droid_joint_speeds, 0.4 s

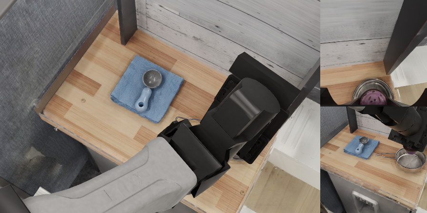R joints -20 76 36 -3 -8 -8, 320 -97 81, 74 -13 -66, -16 -99 1, 48. Camera 53 -100 766, 31 18 -93, 51 -86 0

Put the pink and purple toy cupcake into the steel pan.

[0.00, 0.34, -0.10, 0.33, 0.00, 0.00, 0.54]
